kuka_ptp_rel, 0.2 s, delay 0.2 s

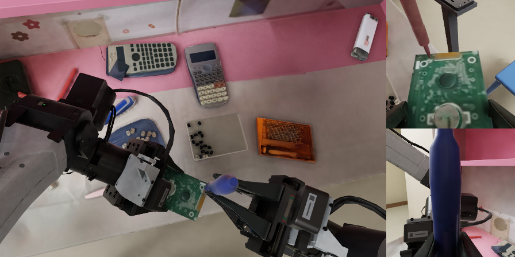R joints 54 68 13 66 1 0, 207 -30 242, 59 78 20, 80 -60 1, 20. L joints -27 112 78 -64 59 105, 228 30 110, -46 -73 -51, -82 57 -8, 66. Camera 203 42 582, 24 -16 -96, -21 -97 10

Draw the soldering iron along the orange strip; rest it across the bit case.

R: PTP_REL {A1 0.83, A2 0.28, A3 0.12, A4 0.19, A5 -0.01, A6 -0.03}
R: GRIP(0.3)
L: PTP_REL {A1 0.00, A2 0.38, A3 0.29, A4 -0.41, A5 -0.32, A6 0.00}
L: GRIP(25.0)
